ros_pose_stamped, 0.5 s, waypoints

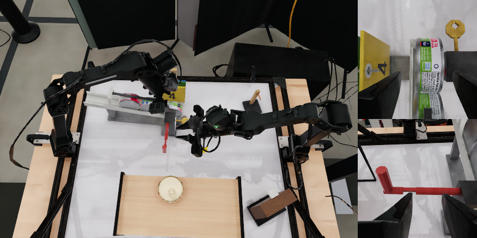R 27 3 189, 5 87 -49, 100 -5 0, 28. L 157 50 196, -3 -39 -92, -100 7 0, 50. Camera -303 12 1066, 40 -1 -92, 2 -100 1
right_pose: {position: {x: 0.0265, y: 0.0031, z: 0.1888}, orientation: {x: -0.626, y: -0.592, z: -0.367, w: 0.350}}
right_gripper: {position: 0.0284}
left_pose: {position: {x: 0.1568, y: 0.0501, z: 0.1963}, orientation: {x: 0.670, y: -0.715, z: 0.135, w: 0.146}}
left_gripper: {position: 0.0500}

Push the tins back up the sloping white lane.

right_pose: {position: {x: -0.0310, y: 0.0202, z: 0.1991}, orientation: {x: -0.647, y: -0.611, z: -0.329, w: 0.314}}
right_gripper: {position: 0.0295}
left_pose: {position: {x: 0.1567, y: 0.0501, z: 0.1965}, orientation: {x: 0.670, y: -0.715, z: 0.134, w: 0.146}}
left_gripper: {position: 0.0503}
